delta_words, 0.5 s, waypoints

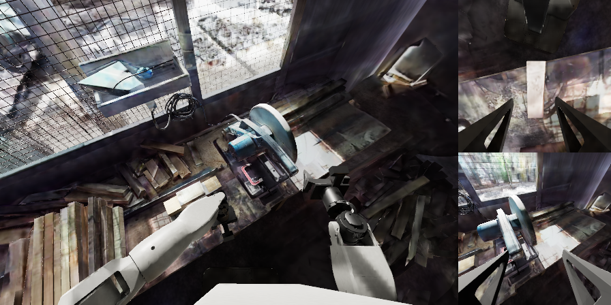R 305 589 292, 0 35 94, 100 1 0, 89. L -35 898 188, 5 98 -17, -95 0 -30, 69. Base. Camera 949, -1 84 54, 100 1 0

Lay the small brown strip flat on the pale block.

L down 31 away 2 tipaway 0 close 1 B500500500
